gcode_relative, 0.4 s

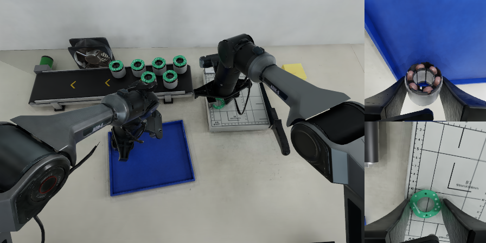R 452 -114 13, 4 2 -100, 18 -98 -1, 43. L 340 180 -4, -3 44 -90, -100 -3 2, 43. Camera 89 9 589, 46 -2 -89, -4 -100 0

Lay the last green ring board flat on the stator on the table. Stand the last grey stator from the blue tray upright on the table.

T1 G91 G1 X-1.1 Y-1.6 Z25.5 A1.1 B-2.4 C0.0 S35.7
T2 G91 G1 X0.5 Y-1.0 Z36.2 A-14.8 B1.0 C-0.2 S36.5
